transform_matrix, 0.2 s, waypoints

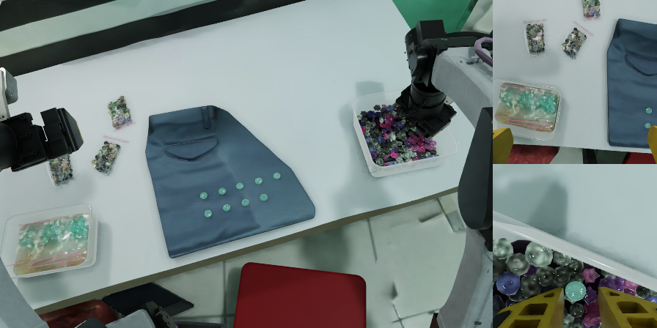R 436 -255 46, 15 -21 -97, -80 -60 1, 23. L 239 372 304, 43 19 -88, 38 -92 -1, 94. Camera 3 -3 725, 45 14 -88, 6 -99 -12
right matrix: 0.587 -0.796 0.145 0.436 -0.768 -0.605 -0.212 -0.255 0.257 0.013 -0.966 0.046; gripper: 0.023
left matrix: 0.818 0.381 0.431 0.239 0.333 -0.924 0.186 0.372 0.469 -0.008 -0.883 0.304; gripper: 0.094

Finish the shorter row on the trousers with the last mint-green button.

right matrix: 0.587 -0.796 0.145 0.440 -0.767 -0.605 -0.214 -0.254 0.258 0.014 -0.966 0.041
left matrix: 0.814 0.392 0.428 0.239 0.343 -0.920 0.191 0.372 0.468 -0.009 -0.884 0.304
